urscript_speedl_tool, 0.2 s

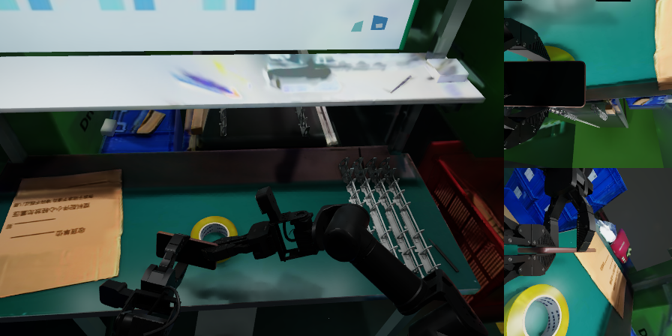R -85 771 457, -90 43 1, 22 43 88, 9. L -149 783 468, 21 43 88, 10 -90 42, 76. Camera 911, 2 72 70, 100 -3 0

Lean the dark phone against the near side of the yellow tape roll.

speedl(in_tool([-0.002, 0.001, 0.000, 0.00, 0.00, 0.00]), a=5) # right
rq_move(255) # right
speedl(in_tool([0.000, 0.000, 0.000, 0.00, 0.00, 0.00]), a=5) # left
rq_move(19) # left
